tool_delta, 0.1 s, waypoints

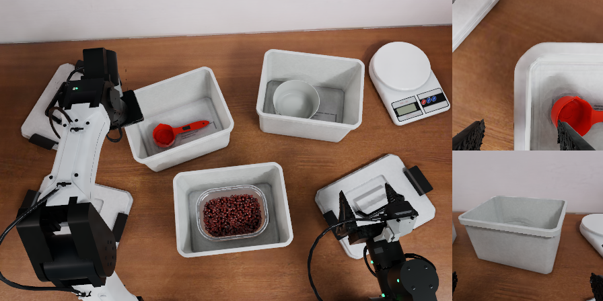R 241 727 166, -17 7 98, 98 7 17, 87. L -270 782 361, -12 95 30, 93 0 36, 48. Camera 913, -4 94 33, 100 4 0

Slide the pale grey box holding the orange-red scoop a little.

R500500500 L493500508499499502499
